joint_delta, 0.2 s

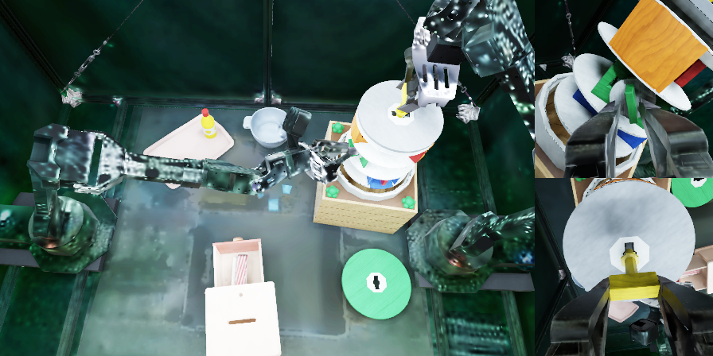R joints -39 -7 -28 2 126 147, 157 -249 422, -1 -1 -100, -100 6 1, 42. L joints 7 27 -4 -46 -28 0, 133 -182 272, 41 -91 -5, -67 -34 66, 19. Camera -232 -27 927, 41 2 -91, 5 -100 1

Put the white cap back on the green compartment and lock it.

R500500500500500500458 L495484524511486485502
